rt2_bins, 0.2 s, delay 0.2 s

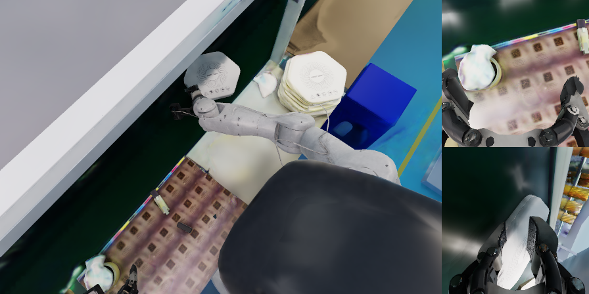R 651 -341 12, 74 -35 -57, 52 -24 82, 27. L 350 339 156, 77 -23 -59, -27 -96 2, 120. Camera 198 19 967, 19 -24 -95, -78 -63 0

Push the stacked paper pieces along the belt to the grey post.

0 128 120 128 128 128 128 196 128 128 128 128 128 128 0
